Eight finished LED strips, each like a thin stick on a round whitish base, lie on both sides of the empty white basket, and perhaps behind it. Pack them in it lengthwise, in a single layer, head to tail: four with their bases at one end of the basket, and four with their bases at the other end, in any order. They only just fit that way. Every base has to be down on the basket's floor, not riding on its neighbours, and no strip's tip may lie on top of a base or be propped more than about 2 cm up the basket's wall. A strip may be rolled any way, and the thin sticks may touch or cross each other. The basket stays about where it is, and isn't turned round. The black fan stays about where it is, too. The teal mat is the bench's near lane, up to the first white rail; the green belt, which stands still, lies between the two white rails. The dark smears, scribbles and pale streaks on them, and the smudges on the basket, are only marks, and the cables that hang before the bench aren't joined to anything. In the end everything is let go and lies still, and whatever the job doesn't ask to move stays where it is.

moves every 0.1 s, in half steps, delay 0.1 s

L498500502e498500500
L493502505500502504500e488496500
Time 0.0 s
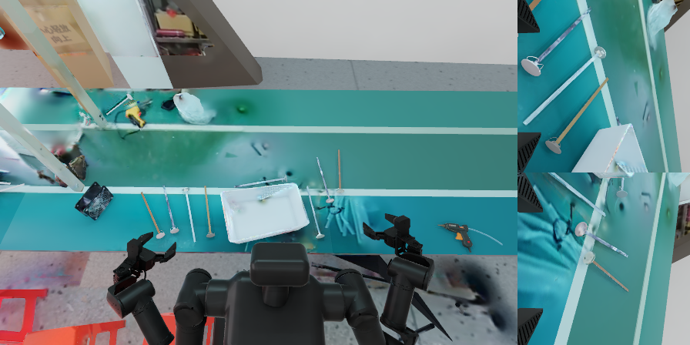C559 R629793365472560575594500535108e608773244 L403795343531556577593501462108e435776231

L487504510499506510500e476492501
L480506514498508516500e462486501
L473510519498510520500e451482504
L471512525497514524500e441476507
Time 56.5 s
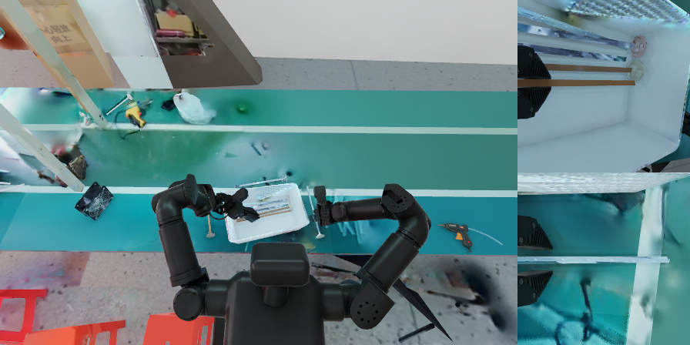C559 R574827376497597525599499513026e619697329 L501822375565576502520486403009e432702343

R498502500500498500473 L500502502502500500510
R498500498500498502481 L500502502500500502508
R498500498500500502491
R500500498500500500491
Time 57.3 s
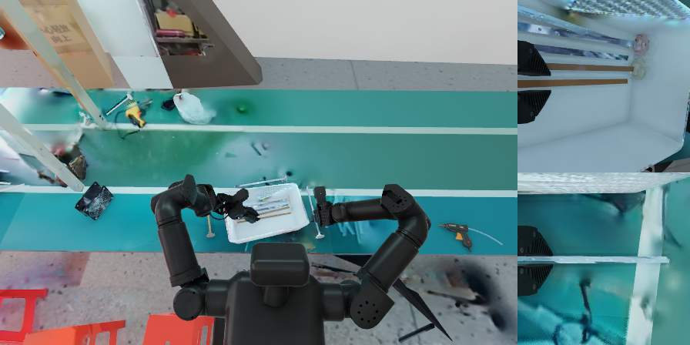C559 R573827375497597525599500513009e620696328 L501821374565576502520486403017e431701342

R499418508 L500386504
R499416510 L498388500
R499416508 L498388500500500500510
R499416508 L500388502502500498510
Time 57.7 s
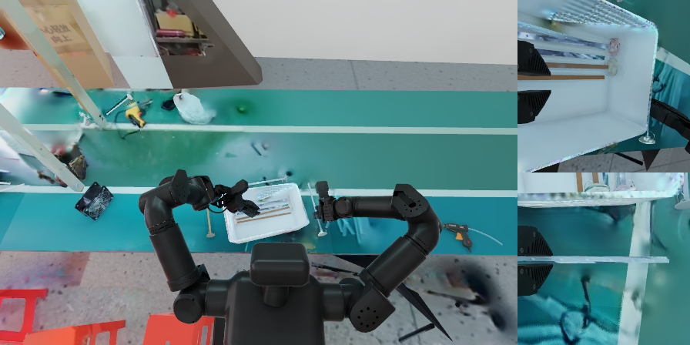C559 R573811375497597525599500513009e623687321 L502798375565576502520485403019e428683334

R499416508 L498388502502500500508
R499418508 L498388500
R499448508 L500432502
R499478508 L500478500
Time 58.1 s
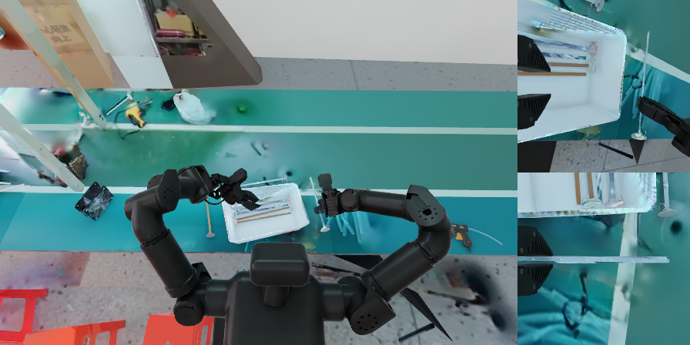C559 R573798375497597525599500513009e625681316 L501779375565576502520486403027e427671326

L499502494
L499502496
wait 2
L500500502500496498500e496502500
L498500514502488496500e492502497
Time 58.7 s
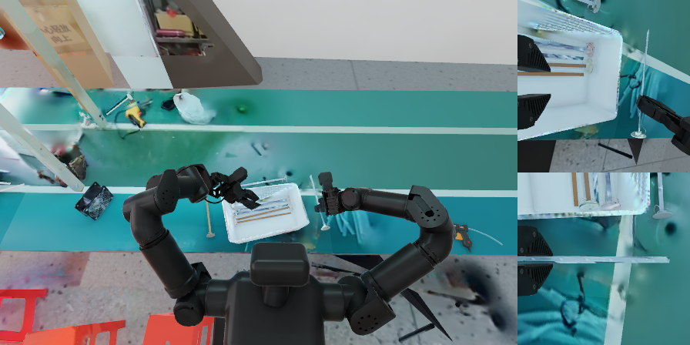C559 R573796376497597526599500513009e625680315 L501778375565576503520486403027e427669325

L496500530503476494500e486504496
L489502541503464492500e479506493
L477506552503454490500e473508491
L463510556503444492500e469510488
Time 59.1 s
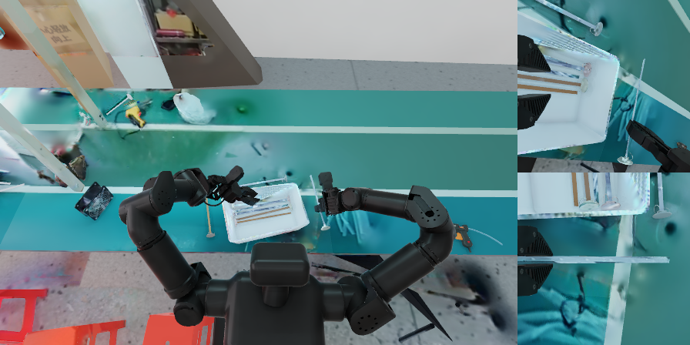C559 R573796376497597526599500513009e625680315 L499778384566572522543487411027e423670323

L445518556501436494500e468510486
L426524547497432496500e466512486
L403536534492430501500e464514483
L389546518489428505500e464514483
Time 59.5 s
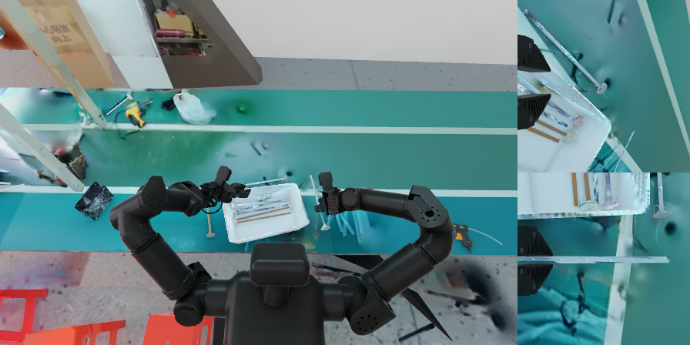C559 R573796376497597526599500513009e625680315 L483784395548572550581486443027e416673321

L379554497485430508500e464516483
L377562471480432512500e466516484
L381560451478438513500e468516484
L393558434476446513500e472514484
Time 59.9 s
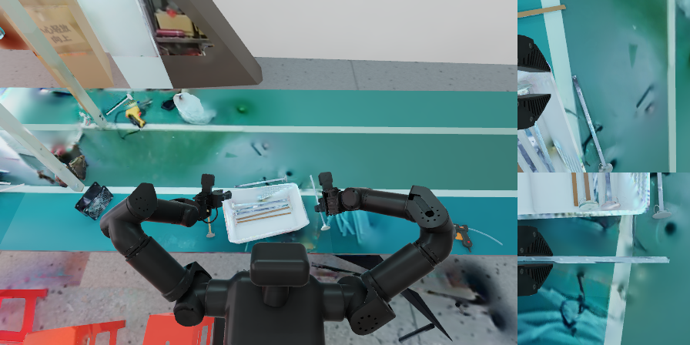C559 R573796376497597526599500513009e625680315 L460794393518580557598489485027e410676318

L408548430478452513500e476514485
L428540433480462512500e479512487
L451530443483474508500e485508490
L470516466489484505500e491504493
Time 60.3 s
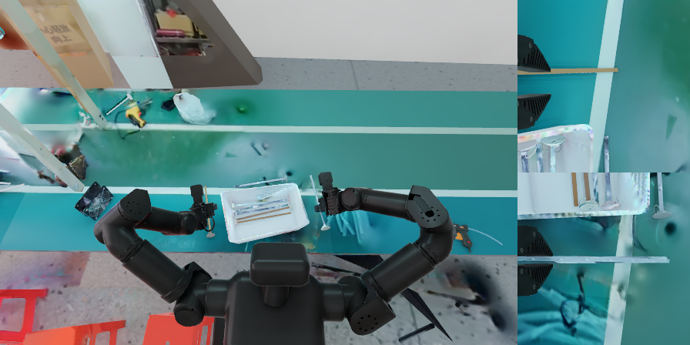C559 R573796376497597526599500513009e625680315 L441804378492589544598499520027e406678315

L490504487496494501500e497500496
L497500496
hold
hold
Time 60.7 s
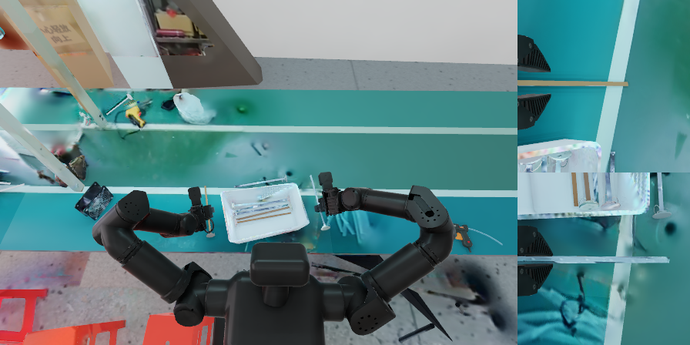C559 R573796376497597526599500513009e625680315 L440805376490590542598500522027e405679314

hold
R498500504500498500491e498498502
R488498517504492502491e493498505
R476496533509486505491e489496511
R464494544513480506491e482494516
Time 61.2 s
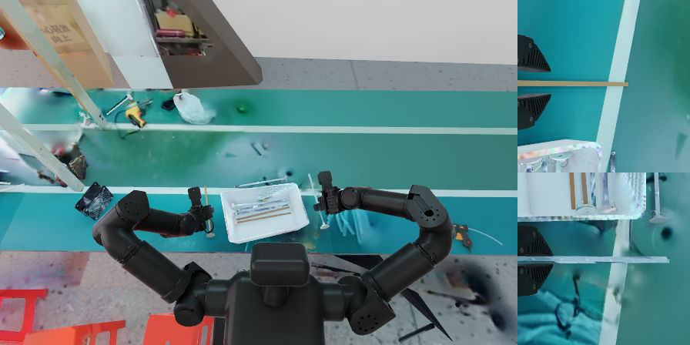C559 R571796378494596528599501517009e624680316 L440805376490590542598500522027e405679314

R451490552515472508491e475492521
R438486557517464508491e471492525
R429486556517458508491e469492526
R418486546515452510491e464494530
